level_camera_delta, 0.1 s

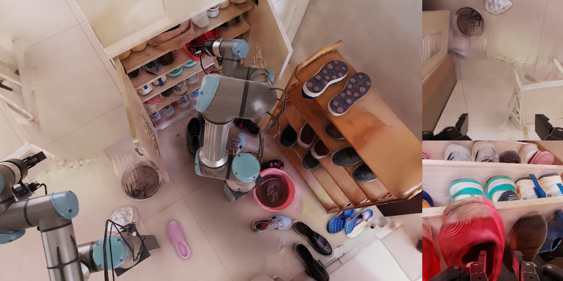R -86 1244 863, -68 59 44, -68 -30 -67, 39. L -620 993 233, -24 88 40, -86 0 -51, 87. Camera 1979, 0 95 30, 100 0 0

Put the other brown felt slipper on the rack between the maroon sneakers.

R536463477500500500501 L500500500500500500501
